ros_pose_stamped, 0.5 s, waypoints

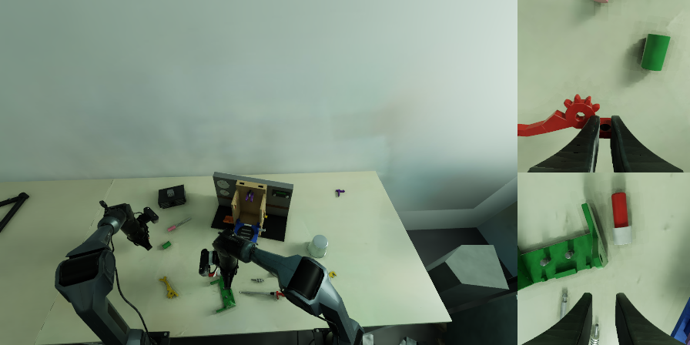R 224 47 81, -5 2 -100, 100 1 -5, 18. L 350 393 65, 0 0 -100, -68 -73 0, 11. Camera -54 -41 936, 66 -3 -75, -3 -100 1
right_pose: {position: {x: 0.2237, y: 0.0467, z: 0.0806}, orientation: {x: -0.703, y: -0.710, z: 0.009, w: 0.026}}
right_gripper: {position: 0.0184}
left_pose: {position: {x: 0.3505, y: 0.3935, z: 0.0650}, orientation: {x: 0.930, y: -0.367, z: 0.002, w: 0.000}}
left_gripper: {position: 0.0108}

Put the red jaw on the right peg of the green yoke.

right_pose: {position: {x: 0.2237, y: 0.0096, z: 0.0763}, orientation: {x: -0.839, y: -0.540, z: 0.054, w: 0.039}}
right_gripper: {position: 0.0192}
left_pose: {position: {x: 0.3374, y: 0.3711, z: 0.0664}, orientation: {x: 0.943, y: -0.334, z: 0.002, w: 0.001}}
left_gripper: {position: 0.0000}
